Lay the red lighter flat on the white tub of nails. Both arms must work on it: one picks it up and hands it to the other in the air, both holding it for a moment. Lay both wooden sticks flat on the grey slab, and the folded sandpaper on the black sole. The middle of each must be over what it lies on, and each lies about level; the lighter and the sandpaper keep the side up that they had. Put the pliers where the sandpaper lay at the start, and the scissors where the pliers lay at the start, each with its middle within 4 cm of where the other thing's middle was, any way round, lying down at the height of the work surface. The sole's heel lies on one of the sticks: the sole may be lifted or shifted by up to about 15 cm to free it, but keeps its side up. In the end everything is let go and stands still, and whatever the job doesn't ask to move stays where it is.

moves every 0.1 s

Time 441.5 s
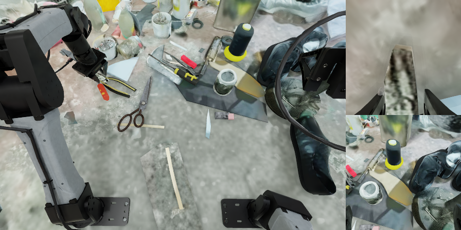C567 R570564304503552585600498498098 L427639348502600498552501585038

L498531487491499500463
L498531487491499500463
L498531487491499500490
L498531487491499500490
L499531487491499500490
L499531487491499500490
L498531487491499500490
L498531487491499500490
L499531487491499500490
L499531487491499500490
L499511494496500500490
L499491502502500500490
L499476505506500501490
L498460507510500501490
L502440508515500502490
L507420508520500502490
L528421500519499501490
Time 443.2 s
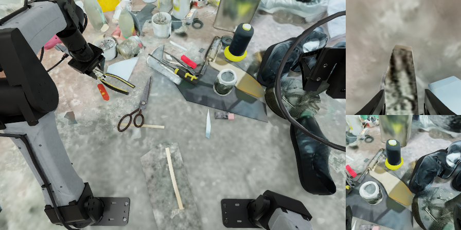C567 R570564304503552585600498498098 L428630348501600505552495585038

L551434489515499499490
L569455479508500497490
L574469475505499495490
L571475475505497494490
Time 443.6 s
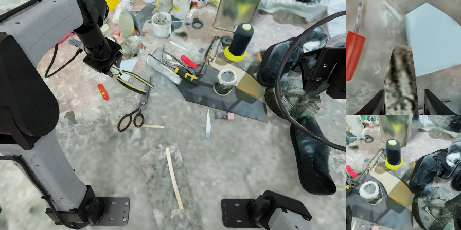C567 R570564304503552585600498498098 L449622341501600509555492583038

L568476475506495494490
L569479476507495493490
L569484475507495493490
L564493475504495494490
